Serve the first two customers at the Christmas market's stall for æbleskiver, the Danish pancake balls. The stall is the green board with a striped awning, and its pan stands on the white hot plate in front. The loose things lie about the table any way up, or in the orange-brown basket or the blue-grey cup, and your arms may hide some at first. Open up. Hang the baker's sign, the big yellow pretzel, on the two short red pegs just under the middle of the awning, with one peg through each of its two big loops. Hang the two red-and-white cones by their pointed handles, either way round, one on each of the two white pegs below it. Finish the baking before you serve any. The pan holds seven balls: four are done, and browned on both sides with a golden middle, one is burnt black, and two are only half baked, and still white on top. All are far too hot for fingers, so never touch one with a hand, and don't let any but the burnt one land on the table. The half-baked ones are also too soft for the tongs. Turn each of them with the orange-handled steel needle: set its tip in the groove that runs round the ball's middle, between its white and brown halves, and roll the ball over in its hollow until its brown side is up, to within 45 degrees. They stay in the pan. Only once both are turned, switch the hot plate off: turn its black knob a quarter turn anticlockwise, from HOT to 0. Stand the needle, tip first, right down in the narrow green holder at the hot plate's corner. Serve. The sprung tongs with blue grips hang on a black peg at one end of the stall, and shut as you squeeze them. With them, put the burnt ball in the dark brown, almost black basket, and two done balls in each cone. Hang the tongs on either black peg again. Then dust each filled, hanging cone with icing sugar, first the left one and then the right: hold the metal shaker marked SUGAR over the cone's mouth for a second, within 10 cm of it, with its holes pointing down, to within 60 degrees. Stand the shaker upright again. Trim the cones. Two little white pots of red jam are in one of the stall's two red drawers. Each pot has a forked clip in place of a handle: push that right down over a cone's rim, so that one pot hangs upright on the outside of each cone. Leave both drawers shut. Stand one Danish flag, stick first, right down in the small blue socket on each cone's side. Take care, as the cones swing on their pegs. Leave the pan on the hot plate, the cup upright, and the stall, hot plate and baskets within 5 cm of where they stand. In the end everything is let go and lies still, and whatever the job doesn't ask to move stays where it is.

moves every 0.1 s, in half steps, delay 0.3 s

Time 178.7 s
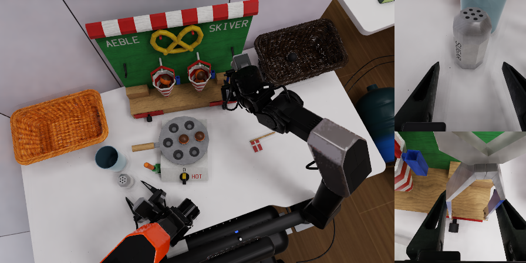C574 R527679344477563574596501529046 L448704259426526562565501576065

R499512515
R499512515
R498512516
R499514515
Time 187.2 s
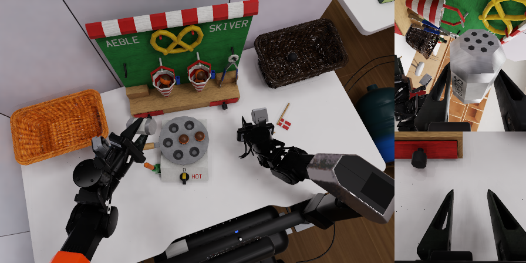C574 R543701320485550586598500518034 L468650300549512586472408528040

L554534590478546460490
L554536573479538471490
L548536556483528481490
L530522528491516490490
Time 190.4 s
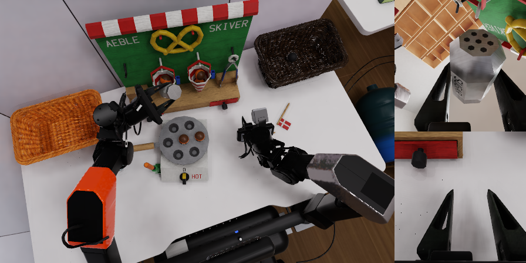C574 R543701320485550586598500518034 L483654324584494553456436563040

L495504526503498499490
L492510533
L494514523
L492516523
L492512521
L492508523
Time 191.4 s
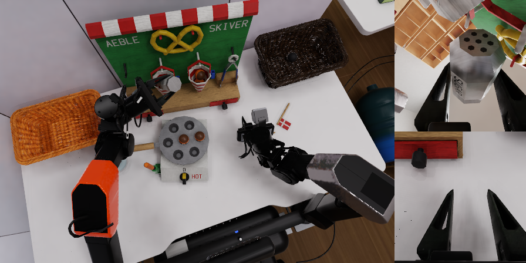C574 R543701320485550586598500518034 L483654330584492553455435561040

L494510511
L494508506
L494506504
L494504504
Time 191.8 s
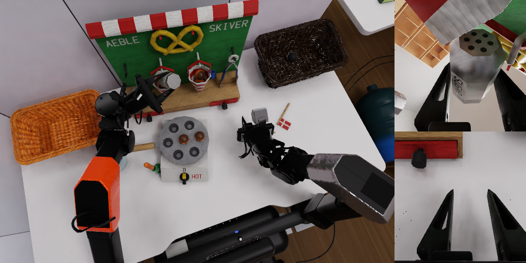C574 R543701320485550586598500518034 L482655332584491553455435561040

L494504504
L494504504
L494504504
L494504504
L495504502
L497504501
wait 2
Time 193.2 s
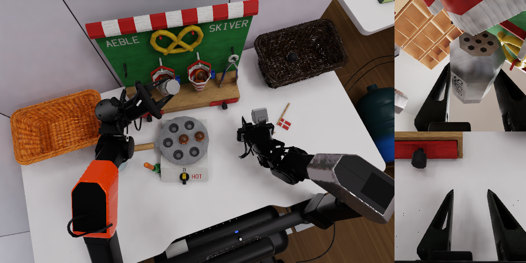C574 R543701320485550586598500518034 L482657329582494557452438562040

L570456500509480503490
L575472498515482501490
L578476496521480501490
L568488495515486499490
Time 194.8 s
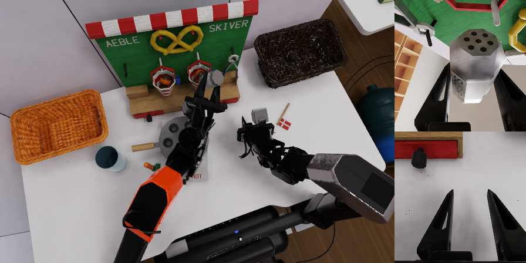C574 R543701320485550586598500518034 L511653334524467591420440499040

L496504516
L496500516
L496502516
L499502515
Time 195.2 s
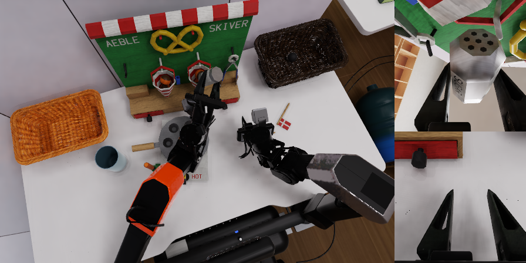C574 R543701320485550586598500518034 L510654338522466591420441497040

L498504516
L500502511
L500502506
hold
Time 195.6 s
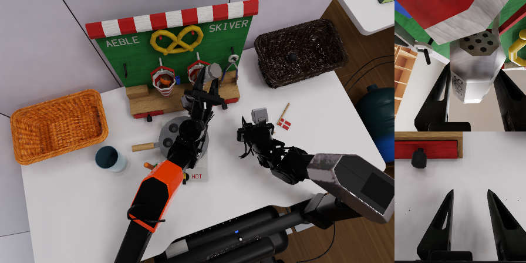C574 R543701320485550586598500518034 L509655341522466591419441497040

hold
hold
hold
hold
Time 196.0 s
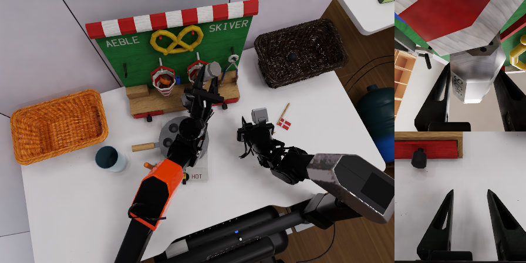C574 R543701320485550586598500518034 L509655342521466592420441497040

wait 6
L504496472
L509492446
L504478412502490511490
L497462390507482522490
L478454373504478529490
L463458367500474536490
L452472363488474540490
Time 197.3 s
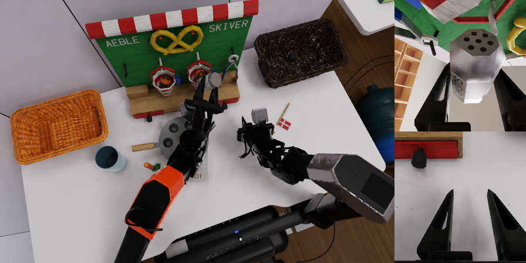C574 R543701320485550586598500518034 L509656331519468593424435493040

L449484364477476539490
L447500370469478540490
L446516378462480539490
L440526389458482538490
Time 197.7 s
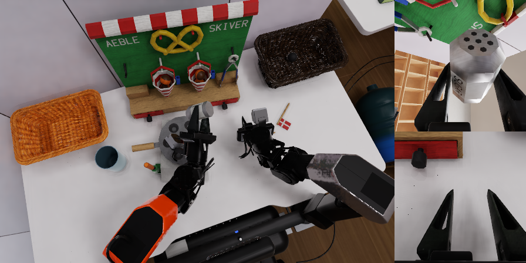C574 R543701320485550586598500518034 L502655308508479597449415486040

L437532398458484538490
L428528406460482541490
L422526410463480542490
L413512417468480546490
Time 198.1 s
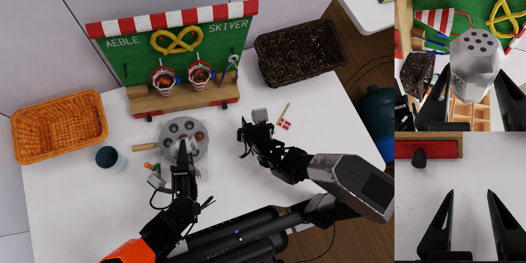C574 R543701320485550586598500518034 L491663287494509599478403508040

L410504425470482549490
L410492437473482552490
L412488449475484557490
L423494466475488557490
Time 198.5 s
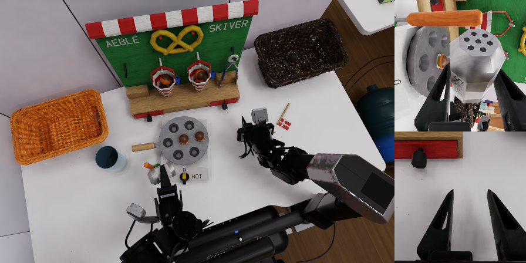C574 R543701320485550586598500518034 L474671270473531591508406534040

L430502477472490558490
L441518493471492557490
L451534506468494559490
L455560518462496557490
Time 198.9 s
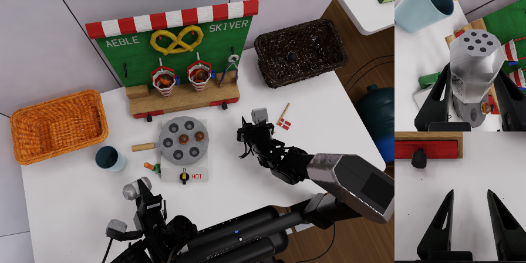C574 R543701320485550586598500518034 L458670261452532581538424553040

L456580527459496555490
L449596528457496553490
L444608524454498551490
L453606513465498536490
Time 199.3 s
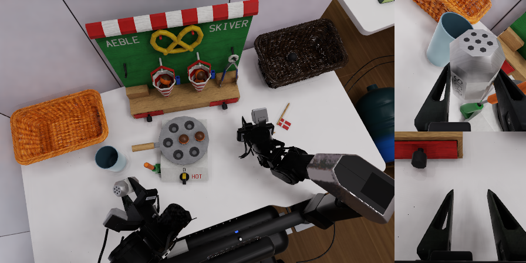C574 R543701320485550586598500518034 L449677263438528573560458568040

L467598503479498522490
L482578498487500512490
L491560495491500507490
L496534494494498504490
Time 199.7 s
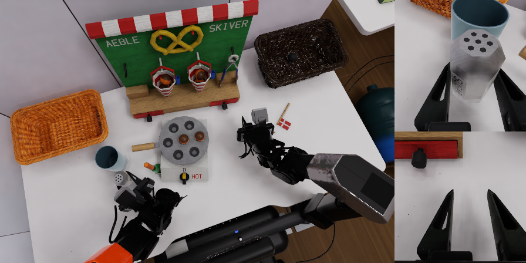C574 R543701320485550586598500518034 L441694268430526567567492573040

L498516495
L497504497
hold
L497500497
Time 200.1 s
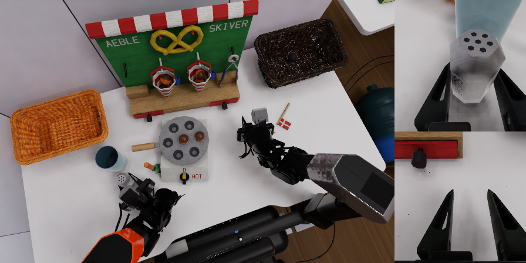C574 R543701320485550586598500518034 L439704268429527565568498574040

L497500497
L497500497
L497500497
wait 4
L500508500
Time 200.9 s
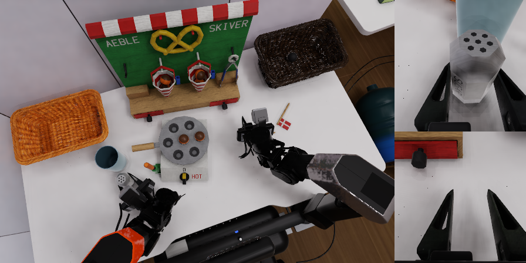C574 R543701320485550586598500518034 L439704268429527565567498574040

L500514500
L500512500
L499514497
L500516500
L500514500
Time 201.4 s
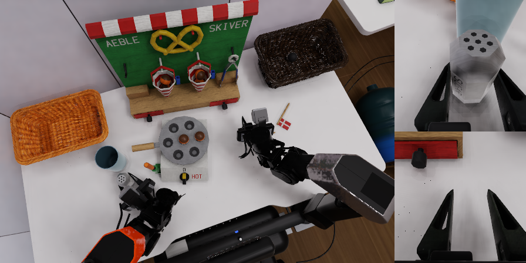C574 R543701320485550586598500518034 L439704268429526565567498574040

L500514500
L500516500
L499514497
L499512497
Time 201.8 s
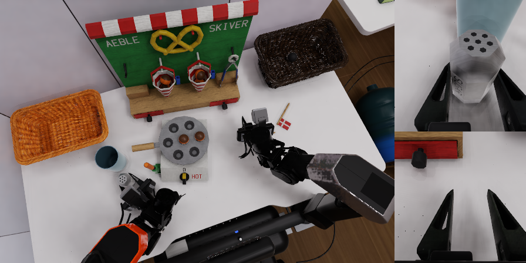C574 R543701320485550586598500518034 L439707268429526565567498574040

L500500500500500500490
hold
hold
hold
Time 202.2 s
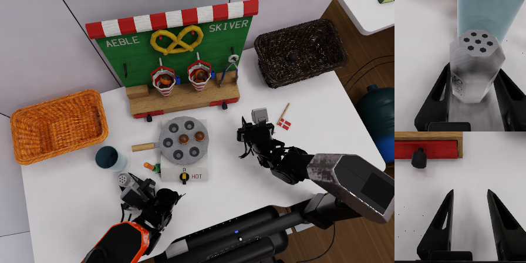C574 R543701320485550586598500518034 L439707268428525565566496575040

L500502500498500499524
L500502500498500499524
L500502500500500500520
hold
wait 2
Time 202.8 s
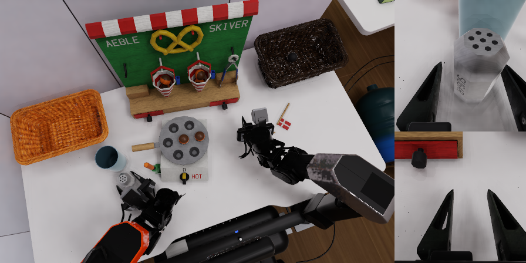C574 R543701320485550586598500518034 L439707268428525564566497575061

hold
L509498493
L516494485
L529484479
L537474475
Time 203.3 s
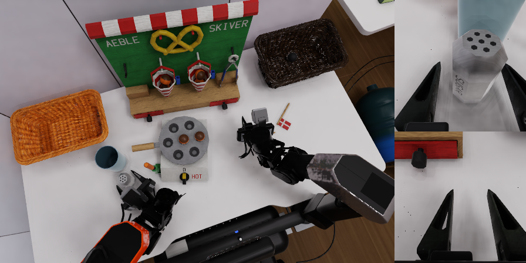C574 R543701320485550586598500518034 L439707267428525564566497575063

L548460468
L553452464
L550452467
L545456470499504504500
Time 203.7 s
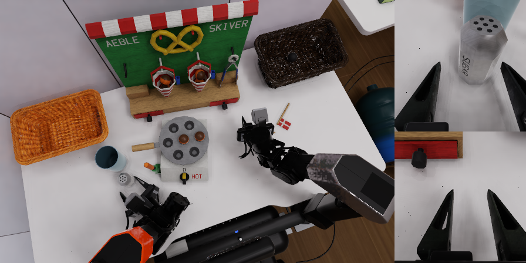C574 R543701320485550586598500518034 L442706263427526563565497576063

L532470482496504505500
L522486493496506505500
L509498499
hold
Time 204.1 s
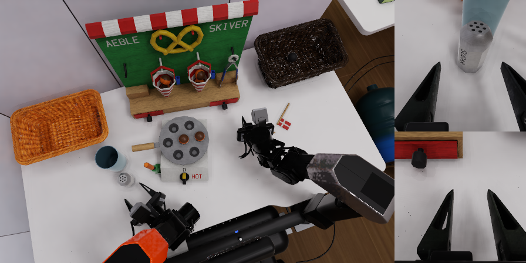C574 R543701320485550586598500518034 L449699257428525564565495576063

hold
hold
hold
R458500510
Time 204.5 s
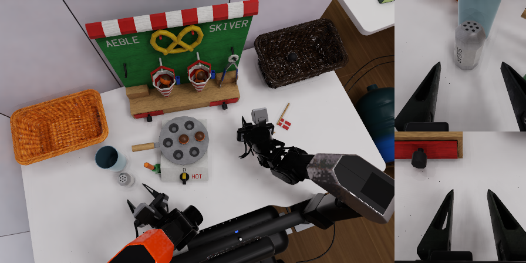C574 R543701320485550586598500518034 L451698257428525565566496575063

R417500519
R406506519
R422514516
R459516508
R484512503
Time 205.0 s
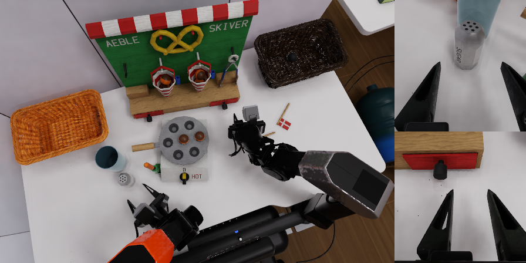C574 R533699322484548586598501517034 L451698257428525565567496575063

R502508501
hold
hold
hold
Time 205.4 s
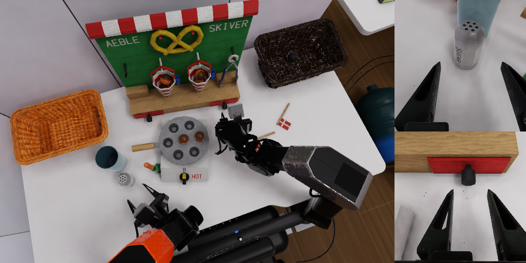C574 R525701324485550585598499518034 L451698257428525565567496574063

R498512516
R494520528499500502500
R495524530
R496526524
R495520519
R498516518498502499500
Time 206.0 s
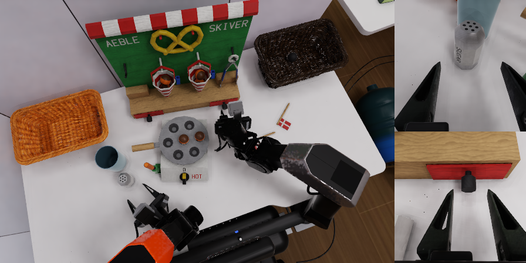C574 R525702326484549586598501517034 L451698257428525565567496574063

R497514514
R497512514
R497512514
R499510515
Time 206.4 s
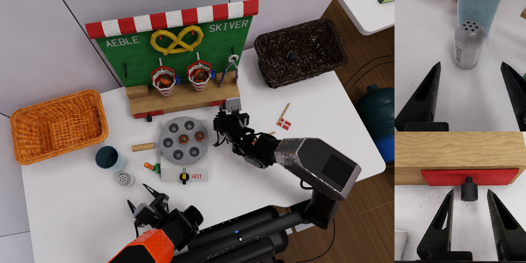C574 R524705330485549586599501517034 L451698257428525565567496574063

R498508510
R500504506
R499502504
R499500502500498500478
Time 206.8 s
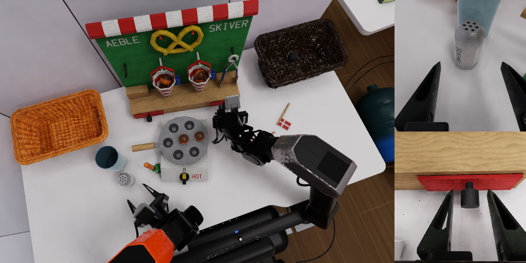C574 R524707333485550585599501516034 L451698257428525565567496574063

R499502502500498500478
R501502503501500498488
R501500503500500500494
R501502503500500500494
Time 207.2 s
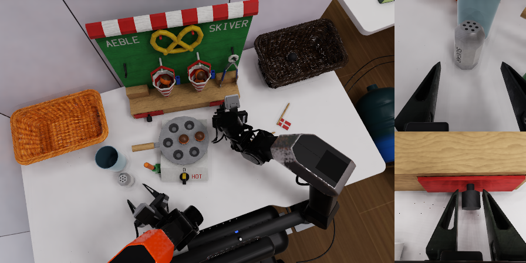C574 R523707333485550585599501517021 L451698257428525565567496574063

R502502501501500498494
R502502501501500498504
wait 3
R504500478
R508500454
R513502441
R512500445
R511500459
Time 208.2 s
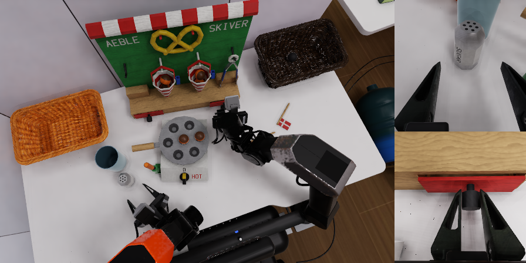C574 R524707331485549586599501517018 L451698257428525565567496574063

R508500467
R508500471
R508500473
R506502477
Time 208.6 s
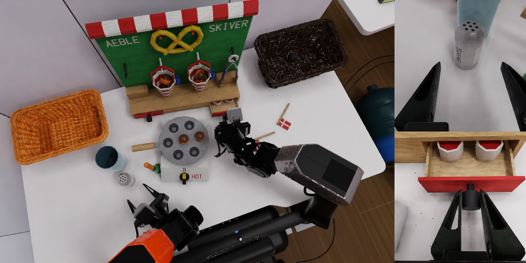C574 R525707322485549586599501517018 L451698257428525565567496574063

R506502479
R505502485
R505502485
R505502485
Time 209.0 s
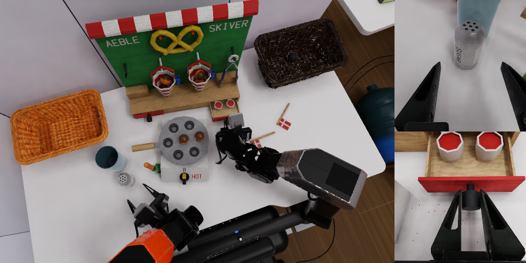C574 R526707318485549586598501517018 L451698257428525565567496574063

R505502481
R505502487
R505502493
R503502497
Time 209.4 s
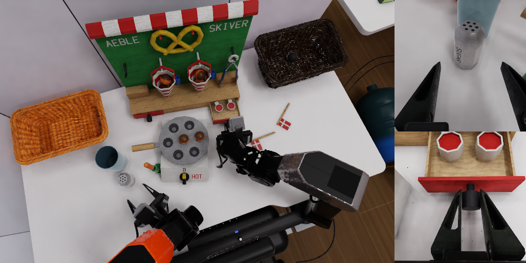C574 R526707316485549586598501517018 L451698257428525565567496574063

R503502497
R503502497
R503502497
R503502497
R503502497
R503502497
R503502499
hold
